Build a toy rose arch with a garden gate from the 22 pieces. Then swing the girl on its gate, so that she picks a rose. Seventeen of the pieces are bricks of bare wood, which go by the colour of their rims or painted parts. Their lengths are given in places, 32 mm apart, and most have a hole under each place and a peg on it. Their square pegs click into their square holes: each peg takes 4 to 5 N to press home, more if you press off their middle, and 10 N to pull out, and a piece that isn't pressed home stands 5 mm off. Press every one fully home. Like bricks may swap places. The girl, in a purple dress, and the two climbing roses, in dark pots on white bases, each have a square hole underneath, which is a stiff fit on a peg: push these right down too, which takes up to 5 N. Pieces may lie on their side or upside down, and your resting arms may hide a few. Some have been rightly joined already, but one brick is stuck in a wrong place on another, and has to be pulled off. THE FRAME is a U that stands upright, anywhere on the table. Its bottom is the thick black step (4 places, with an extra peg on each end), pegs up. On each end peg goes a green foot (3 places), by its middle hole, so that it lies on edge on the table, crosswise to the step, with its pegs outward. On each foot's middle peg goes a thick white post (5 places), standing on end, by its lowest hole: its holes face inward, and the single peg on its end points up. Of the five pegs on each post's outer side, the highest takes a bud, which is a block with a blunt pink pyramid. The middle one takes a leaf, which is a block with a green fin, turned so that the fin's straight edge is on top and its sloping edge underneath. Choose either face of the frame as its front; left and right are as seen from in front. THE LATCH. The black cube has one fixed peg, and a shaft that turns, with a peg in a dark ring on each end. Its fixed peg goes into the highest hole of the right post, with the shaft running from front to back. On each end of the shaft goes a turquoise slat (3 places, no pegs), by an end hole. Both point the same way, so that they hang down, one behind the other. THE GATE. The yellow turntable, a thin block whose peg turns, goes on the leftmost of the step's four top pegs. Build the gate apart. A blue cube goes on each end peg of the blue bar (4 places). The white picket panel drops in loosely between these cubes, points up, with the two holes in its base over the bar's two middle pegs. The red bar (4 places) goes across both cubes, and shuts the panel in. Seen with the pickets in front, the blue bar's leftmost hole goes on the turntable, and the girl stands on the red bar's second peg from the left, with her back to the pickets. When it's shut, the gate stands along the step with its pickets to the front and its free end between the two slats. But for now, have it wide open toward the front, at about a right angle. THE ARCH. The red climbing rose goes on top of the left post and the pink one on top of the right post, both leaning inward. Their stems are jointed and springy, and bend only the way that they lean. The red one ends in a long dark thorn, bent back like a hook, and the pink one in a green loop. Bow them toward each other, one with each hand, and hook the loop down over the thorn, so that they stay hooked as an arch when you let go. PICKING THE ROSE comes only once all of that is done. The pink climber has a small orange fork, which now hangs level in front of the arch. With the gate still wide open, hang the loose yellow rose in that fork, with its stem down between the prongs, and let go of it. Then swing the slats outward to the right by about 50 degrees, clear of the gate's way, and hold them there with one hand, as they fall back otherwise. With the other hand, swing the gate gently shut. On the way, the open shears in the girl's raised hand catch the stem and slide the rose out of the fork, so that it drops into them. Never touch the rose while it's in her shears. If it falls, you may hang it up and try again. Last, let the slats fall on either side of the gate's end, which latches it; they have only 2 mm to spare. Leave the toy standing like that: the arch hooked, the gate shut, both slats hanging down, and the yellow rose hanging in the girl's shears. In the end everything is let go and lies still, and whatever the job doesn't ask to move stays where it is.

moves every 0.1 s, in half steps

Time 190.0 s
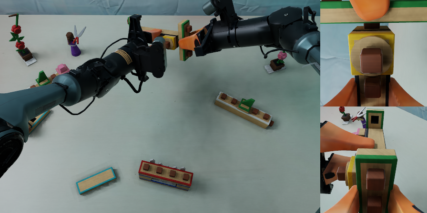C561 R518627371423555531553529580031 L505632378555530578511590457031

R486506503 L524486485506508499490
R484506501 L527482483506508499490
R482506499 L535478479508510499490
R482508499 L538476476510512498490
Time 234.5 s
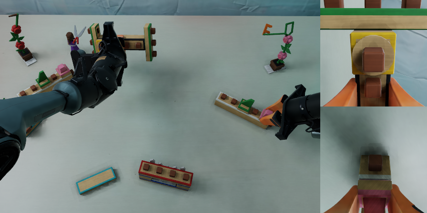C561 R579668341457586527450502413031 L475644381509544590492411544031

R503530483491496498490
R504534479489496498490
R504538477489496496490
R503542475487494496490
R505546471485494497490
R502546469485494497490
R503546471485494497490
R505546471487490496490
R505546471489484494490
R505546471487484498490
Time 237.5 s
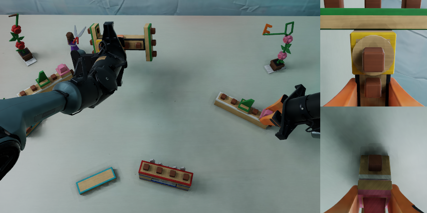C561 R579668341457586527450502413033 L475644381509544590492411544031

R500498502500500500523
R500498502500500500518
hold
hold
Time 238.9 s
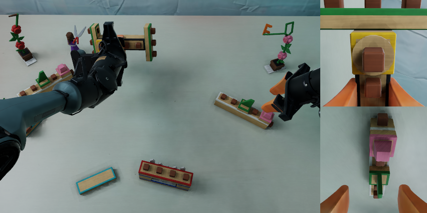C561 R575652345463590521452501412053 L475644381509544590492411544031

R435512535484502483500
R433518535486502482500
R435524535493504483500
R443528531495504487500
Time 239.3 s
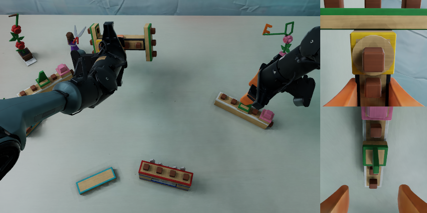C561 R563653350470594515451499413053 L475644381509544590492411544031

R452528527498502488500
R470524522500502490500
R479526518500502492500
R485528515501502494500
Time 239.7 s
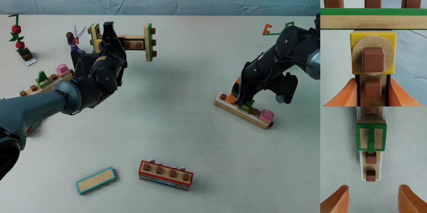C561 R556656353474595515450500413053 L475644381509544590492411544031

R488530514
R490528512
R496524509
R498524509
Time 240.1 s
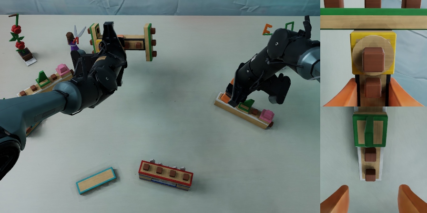C561 R554659354475595516450501414053 L475644381509544590492411544031

R501526508
R501530506
R501530506
R500526502
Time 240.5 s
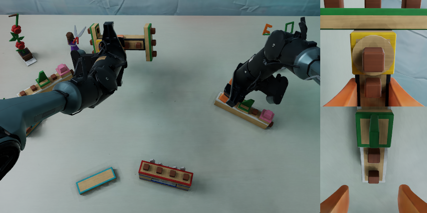C561 R553661356475595516450502414053 L475644381509544590492411544031

R502522500
R504520497
R504518497
R504518497
R504518497
R504518497
R504518497
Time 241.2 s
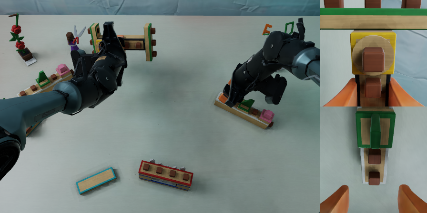C561 R553662356475596516450502414053 L475644381509544590492411544031

R503514495
R503510495
R502506498
R502504500
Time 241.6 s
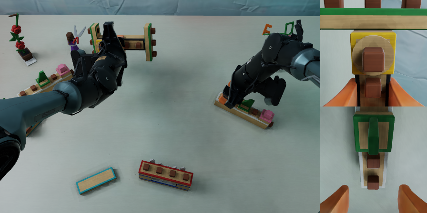C561 R553663355476596516450501414053 L475644381509544590492411544031

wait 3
R502518502
R501530504500498498500
R498528502
R496526503
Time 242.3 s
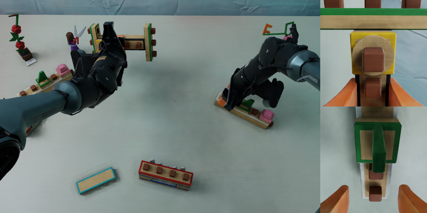C561 R554667356477596515450501414053 L475644381509544590492411544031

R494522503
R494516503
R494514501
R494514501
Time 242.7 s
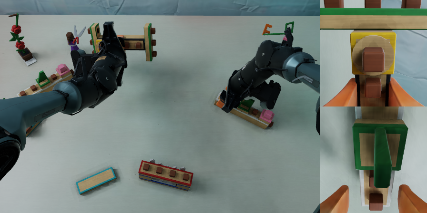C561 R553670356477596515450502413053 L475644381509544590492411544031

R494516501
R496510501
R496508501
R494506501
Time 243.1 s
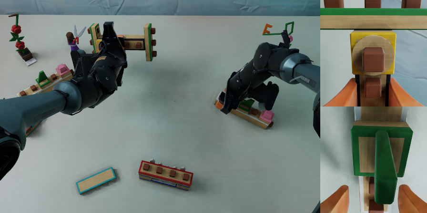C561 R553672357478596515451502413053 L475644381509544590492411544031

R494508501
R492508501
R494506499500500502485
R494502499500500502485
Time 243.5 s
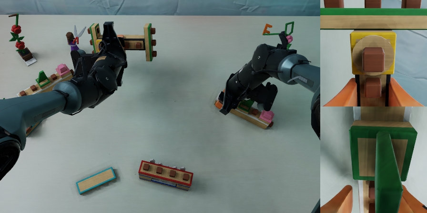C561 R553673357478596515451503413042 L475644381509544590492411544031

R496500499500500502493
R496498501
R496500501
R496500501
R496498501500500502462
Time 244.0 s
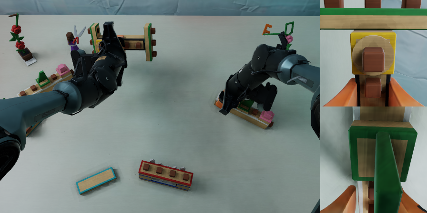C561 R553673357478596515451503413035 L475644381509544590492411544031

R496498499500502502462
R496498501500502502469
R496498501500502502469
R496498501500500502469
hold
R496498501
R496498501
R496498501
R496498501
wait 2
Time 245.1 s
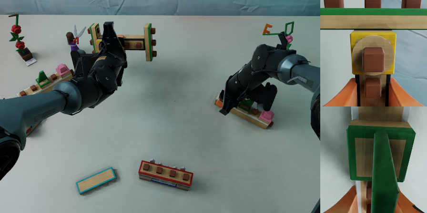C561 R553673357478596515451503413032 L475644381509544590492411544031

hold
hold
hold
hold
R500478500 L513510493491508496490
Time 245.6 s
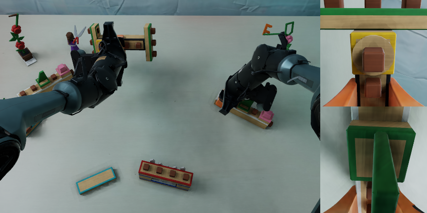C561 R552673357477596515452502413032 L475644381509544589492411545031

R500458498 L524518489480518490490
R496438501504492499490 L533524481473524485490
R494420501510480498490 L536522477470528481490
R492426501513468495490 L538514473470528481490
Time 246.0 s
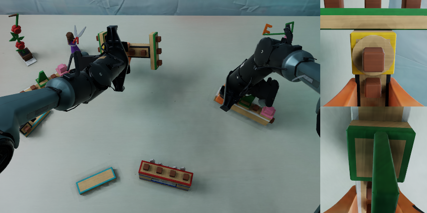C561 R551666356475596515455503411032 L480649377524555580492419558031

R492438500517458493490 L539508468470528481490
R492448500519452490490 L536504463470528483490
R492452500520450490490 L535502459470528481490
R492454500520450490490 L532498453470530481490
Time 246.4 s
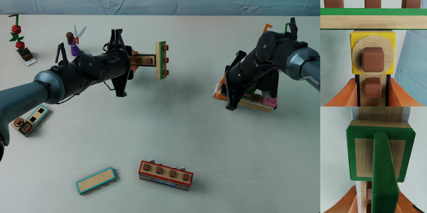C561 R548660356473595517478511403032 L485650371540565565494431572031

R492454500520450488490 L531492451472530479490
R491456498520452488490 L530488445472530481490
R491456498522452488490 L530484441472532481490
R491456498522452488490 L527478436470532481490
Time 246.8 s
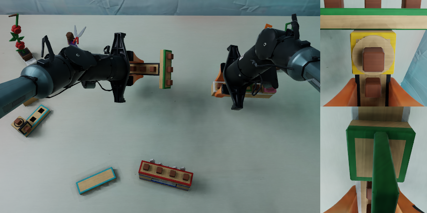C561 R545655356472594519503521402032 L489649362556569547501444583031

R493458497522450488490 L521476431470532481490
R493460495522450488490 L517472428470532481490
R493462495522450488490 L512468424468532482490
R493462495522452488490 L510476447477522486490
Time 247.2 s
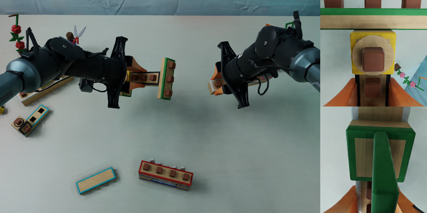C561 R542650355471593521530530409032 L491645352567569526510456589031

R493464493522452488490 L507484470486512492490
R492464491522452488490 L506490487493506495490
R492464489522452486490 L503492495495502497490
R492466489522454486490 L504492497
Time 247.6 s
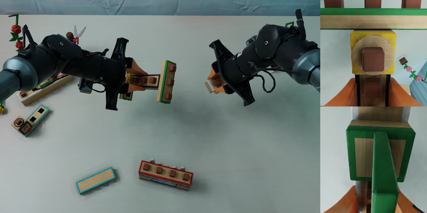C561 R539646354470592523553537424032 L492644350569569522513458590031

R492466489522454486490 L503494495
R494466491522454486490 L503494495
R494466491524452485490 L503494495
R499474494518466488490 L503494495
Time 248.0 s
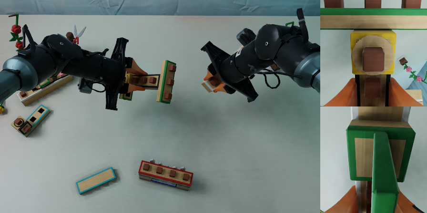C561 R536642352468592525571540443032 L492644350569569522513458590031

R499476494517470491490 L503494495
R499476494517472491490 L503494495
R499474494517472491490 L503494495
R497472496519470490490 L504494497
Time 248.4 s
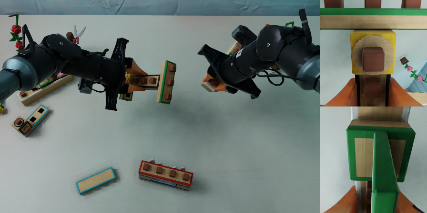C561 R535640351468591526580541456032 L492644349569569521513459590031

R497472496519470490490 L502496500
R497472494519468490490 L502496500
R499478496515478491490
R502482500509488494490
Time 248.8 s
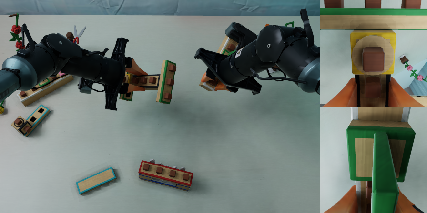C561 R533638350467591526587540471032 L492644349569569521513459590031

R502486500506496497490
R506486501506496497490
R507486503506498497490
R507486503506498497490
R507486503506498497490
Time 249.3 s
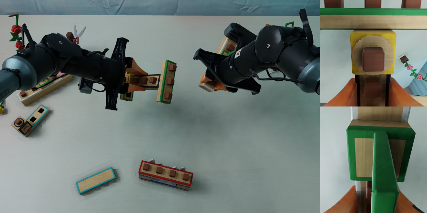C561 R533638349467591526587540471032 L492644349570569521513460591031

R507486503506498497490
R505486503506498497490
R505486503507498497490
R507486503508498499490
R507486505506498499490
R507484505507498497490
R505484507508498499490
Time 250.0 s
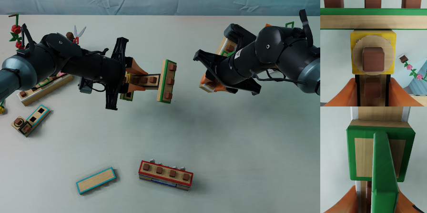C561 R533638349467591526587539472032 L492644349570568521513460591031

R505484507508500499490
R505484507508500499490
R505484505508500499490
R505484507508500499490
R505484507508500499490
R505484507508500499490
R505484507508500499490
R505484507508500499490
R505486505506500499490
R505490505
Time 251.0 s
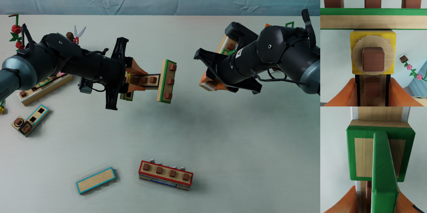C561 R533637349467590527587540473032 L492644349570568521513460591031

R505494503
R505496503
R500488500509486494490
R495482497515472491490
R491478494520460486490
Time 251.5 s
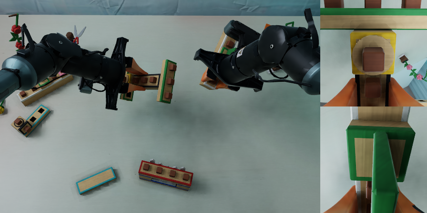C561 R533635349467590529590539481032 L492644349570568521513460591031

R488478492522456486490
R486478490522454486490
R488480490522454486490
R488480488522456486490
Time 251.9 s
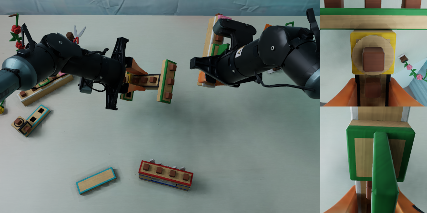C561 R530632347465589531594533509032 L492644349570568521513460591031

R488480488522456486490
R488482488524456485490
R488482488524456485490
R488482488524456485490
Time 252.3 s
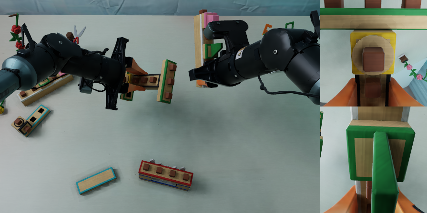C561 R528629344464588533590524535032 L492644349570568521513460591031

R486480490524458485490
R486480490524458485490
R486480490524458485490
R488482488524458485490
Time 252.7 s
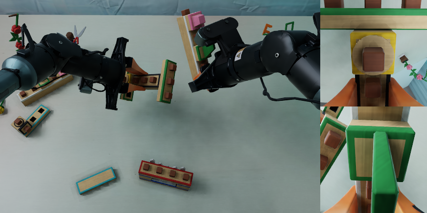C561 R526626342463586534581512558032 L492644349570568521513460591031

R488482488524458485490
R486482488524458485490
R486482488526460485490
R486482488526460485490
